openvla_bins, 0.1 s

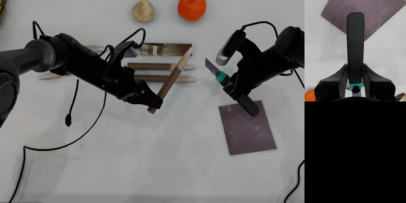R 192 -40 858, -36 28 89, -60 66 -45, 26. L 4 -1 783, 81 42 41, -40 -10 91, 17. Camera 861, -1 -40 -92

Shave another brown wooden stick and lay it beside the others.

133 138 129 121 140 131 0 126 126 132 139 126 136 0
